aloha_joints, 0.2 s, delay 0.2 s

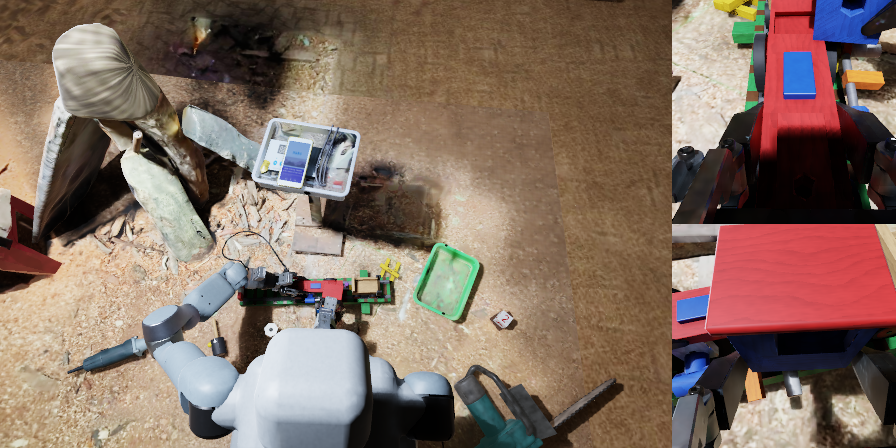R joints -64 75 -34 98 48 -9 72, 337 -6 126, 67 -10 -74, -14 -99 1, 64. L joints 30 -49 46 -57 -34 -26 50, 392 87 104, 2 -87 -50, -100 -4 3, 44. Camera 25 -30 1568, 40 1 -92, 3 -100 0
[0.520, -0.854, 0.797, -0.989, -0.600, -0.459, 0.865, 0.43, -1.123, 1.311, -0.590, 1.704, 0.842, -0.154, 1.263, 0.63]

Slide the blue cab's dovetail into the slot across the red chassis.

[0.520, -0.854, 0.797, -0.989, -0.600, -0.459, 0.865, 0.00, -1.134, 1.324, -0.572, 1.702, 0.827, -0.183, 1.243, 0.23]
